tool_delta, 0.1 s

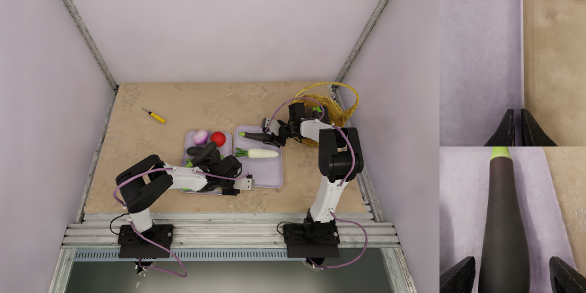R 200 917 574, -57 76 31, 27 -18 95, 61. L 76 933 351, 59 79 16, -7 26 -96, 9. Camera 954, -1 87 49, 100 1 0

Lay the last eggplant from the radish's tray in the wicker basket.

R493496503499498502501 L496504502499498500495
